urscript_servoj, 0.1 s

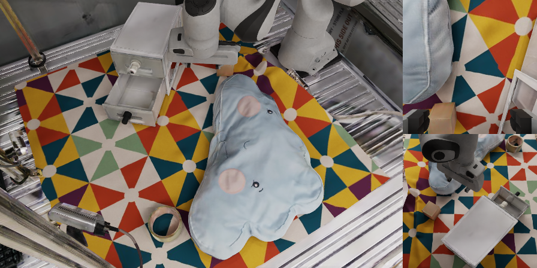R joints 11 -2 -11 -152 -19 141 3, 387 -21 168, -14 -20 -97, 84 -54 -1, 77. Camera 706 544 869, -25 -44 -87, -88 48 1
servoj([0.1931, -0.0268, -0.1966, -2.6585, -0.3339, 2.4539, 0.0583])
rq_move(3)

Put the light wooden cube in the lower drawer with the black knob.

servoj([0.1245, -0.1781, -0.2326, -2.8982, -0.5470, 2.5236, 0.1199])
rq_move(1)
